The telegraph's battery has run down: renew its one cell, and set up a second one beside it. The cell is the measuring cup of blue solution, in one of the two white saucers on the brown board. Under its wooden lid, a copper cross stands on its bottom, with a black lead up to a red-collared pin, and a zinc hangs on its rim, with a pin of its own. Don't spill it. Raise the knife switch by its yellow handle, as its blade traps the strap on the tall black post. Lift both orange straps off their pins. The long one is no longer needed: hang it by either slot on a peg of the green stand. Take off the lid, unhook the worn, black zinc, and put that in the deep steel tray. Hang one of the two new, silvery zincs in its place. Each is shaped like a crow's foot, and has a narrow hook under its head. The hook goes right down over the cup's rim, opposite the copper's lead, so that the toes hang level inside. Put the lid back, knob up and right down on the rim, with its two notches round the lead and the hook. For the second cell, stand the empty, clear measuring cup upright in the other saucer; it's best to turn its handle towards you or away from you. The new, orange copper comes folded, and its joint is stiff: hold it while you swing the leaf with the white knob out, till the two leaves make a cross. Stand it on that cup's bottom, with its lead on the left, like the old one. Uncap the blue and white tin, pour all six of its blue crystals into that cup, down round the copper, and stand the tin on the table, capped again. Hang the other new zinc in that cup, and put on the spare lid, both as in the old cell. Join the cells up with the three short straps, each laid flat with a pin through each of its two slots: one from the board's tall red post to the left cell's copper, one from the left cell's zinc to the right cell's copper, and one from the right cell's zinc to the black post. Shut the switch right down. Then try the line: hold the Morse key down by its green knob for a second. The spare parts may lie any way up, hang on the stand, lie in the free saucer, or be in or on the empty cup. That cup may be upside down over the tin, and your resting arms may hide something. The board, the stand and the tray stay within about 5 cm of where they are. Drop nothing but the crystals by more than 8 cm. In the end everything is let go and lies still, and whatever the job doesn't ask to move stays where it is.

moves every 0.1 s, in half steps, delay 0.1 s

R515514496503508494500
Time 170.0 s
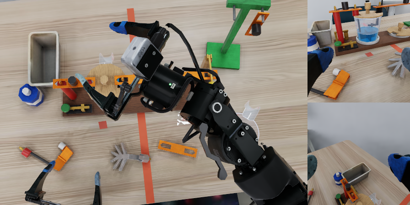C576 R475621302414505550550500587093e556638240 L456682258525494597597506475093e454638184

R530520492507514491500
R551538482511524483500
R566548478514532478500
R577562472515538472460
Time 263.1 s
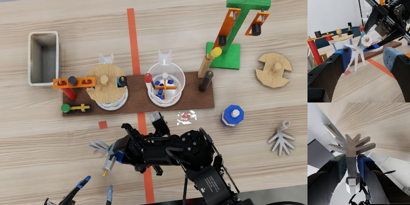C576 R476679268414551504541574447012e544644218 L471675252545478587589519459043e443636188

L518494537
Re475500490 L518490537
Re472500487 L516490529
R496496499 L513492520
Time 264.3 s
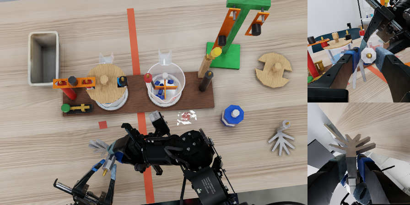C576 R476679268414551505541574447012e541644216 L475674261545477586589519459019e444638191

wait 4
R500500500500498500518
R500498500500498500518
R500500500500500500514
hold
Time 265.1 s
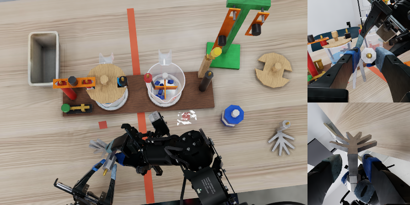C576 R476679268414550504541574447026e541644216 L475674261545478586589519458019e444638191

hold
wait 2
R520488499
R541476498
R559470501502500498500
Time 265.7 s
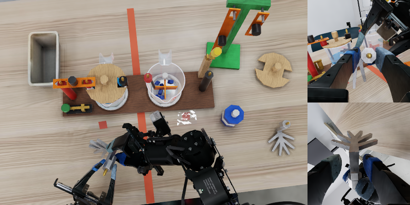C576 R479676268414550504541575447027e543644216 L475674261545478586589519458019e444638191

R564470502507500495500
R569476511525496486500e523494479 L510490512493502503490
R572482517540492480500e523492479 L521480523487504508490
R575482524546494477523 L536462540478506513490
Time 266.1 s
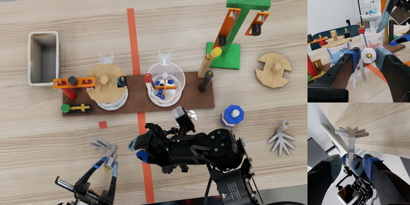C576 R492671270417556509548578461027e551642212 L477673264546483587588518457019e443637190

R581486523551492472523 L547452550471506516490
R585486525553492470512 L559430562467508517490
R585486525551492470500 L566424569462510520490
R585484525551492470500 L571412576464512521490
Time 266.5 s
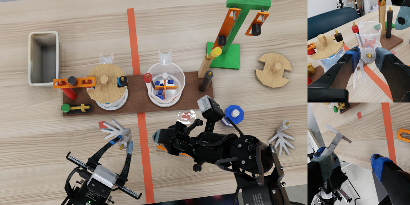C576 R508668275428564527565576493048e559638208 L488665275550518585583517448019e440636193

R585482525553492470500 L570406584465512519490
R585482525553492470500 L575400591467510517490
R583484523551490470500 L576396595469510517490
R583482525549490469500 L576410595471510516490
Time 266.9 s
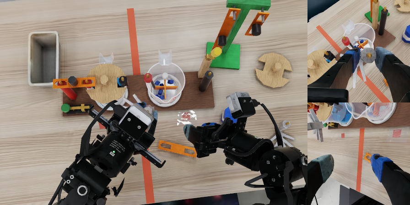C576 R524664280439563548578557525048e567633203 L500652290549554569577510437019e448641213

R583482525549492471500 L574426595473510518490
R583484523551492472500 L565484579475510518490
R586488521549494469500 L558526568480508513490
R578490518542494474500 L542570545478506513490e519462560
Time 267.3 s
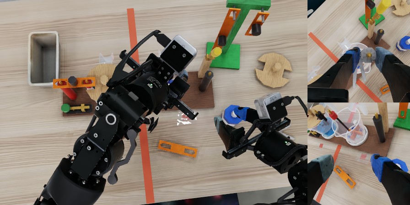C576 R538660285446553565584530545048e571628199 L511647304546569556573506432019e461638238

R568492517536494477500 L531582533480504511490e509464548
R557496513529496482500e526478502 L510564524490502511490
R545496511523498485500e534472503 L502546514495500507490
R526504504510498489500 L503522505
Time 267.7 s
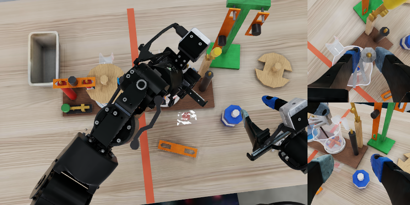C576 R551656289450540577584502553048e573625198 L516662310543578546571502430019e463633246

R509506497 L504506501e495494507
R503506496 Le493494507
R502506498 L497498504
R502504498 L493500503
